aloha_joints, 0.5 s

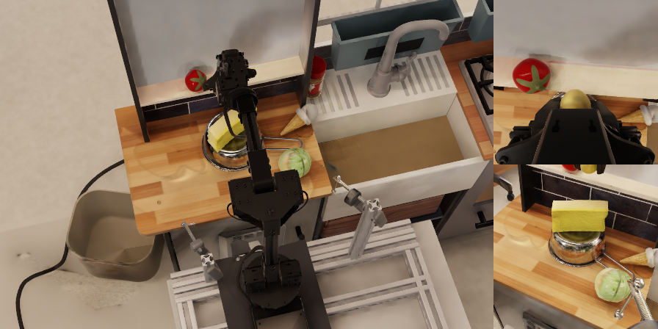R joints -3 1 13 5 53 -9, 359 1 176, 38 3 -93, 9 -100 1, 29. Camera -360 126 1360, 42 -9 -90, -22 -98 0
[-0.050, 0.018, 0.225, 0.080, 0.932, -0.164, 0.59]

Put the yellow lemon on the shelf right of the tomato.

[-0.133, 0.144, 0.128, 0.104, 0.892, -0.185, 0.37]
